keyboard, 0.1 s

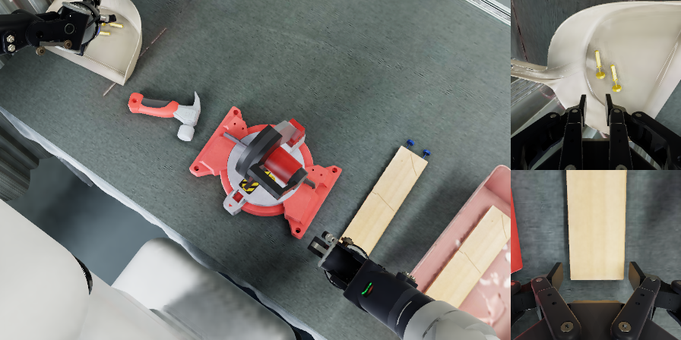R 165 1079 141, 10 98 15, 82 0 -58, 76. L -335 1023 637, -10 81 57, -35 51 -79, 27. Camera 1102, 0 96 29, 100 0 0

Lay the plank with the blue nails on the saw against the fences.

R> f2 w1
